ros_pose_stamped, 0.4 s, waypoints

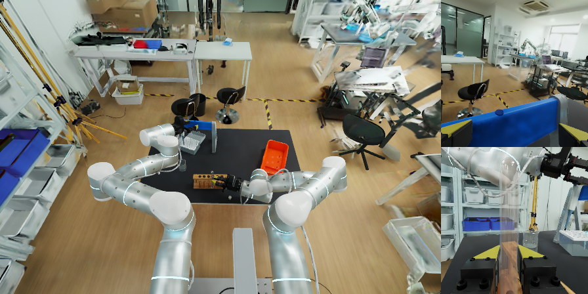R 582 84 118, 28 96 0, 96 -28 0, 19. L 929 239 278, 69 -64 -34, -63 -76 16, 85. Camera -80 48 1269, 63 -1 -77, 1 -100 2
right_pose: {position: {x: 0.5820, y: 0.0843, z: 0.1181}, orientation: {x: -0.565, y: -0.426, z: -0.565, w: 0.425}}
right_gripper: {position: 0.0191}
left_pose: {position: {x: 0.9290, y: 0.2386, z: 0.2776}, orientation: {x: 0.783, y: -0.235, z: 0.515, w: 0.257}}
left_gripper: {position: 0.0846}

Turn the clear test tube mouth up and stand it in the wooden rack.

right_pose: {position: {x: 0.5815, y: 0.0841, z: 0.1942}, orientation: {x: -0.564, y: -0.428, z: -0.564, w: 0.425}}
right_gripper: {position: 0.0000}
